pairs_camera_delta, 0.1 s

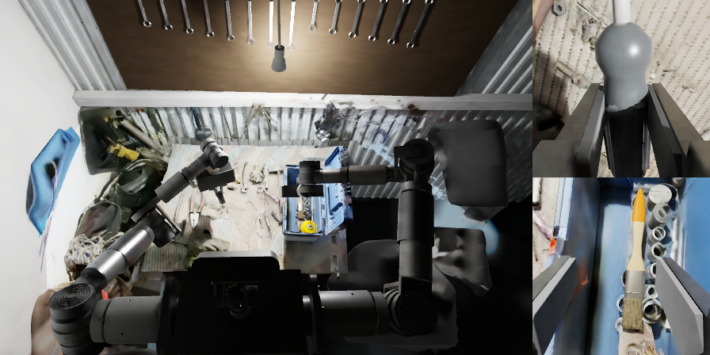R 131 60 1322, -1 7 100, 100 -2 1, 39. L -202 64 1373, 1 59 81, 93 -30 21, 18. Camera 1319, 1 -54 -84

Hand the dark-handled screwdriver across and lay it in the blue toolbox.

R: position x=-25 y=-7 z=-15 rotation rx=+1.0 ry=-2.3 rz=-2.7 grip=-1 | L: position x=+21 y=-13 z=-11 rotation rx=+2.0 ry=-2.8 rz=-4.1 grip=-18
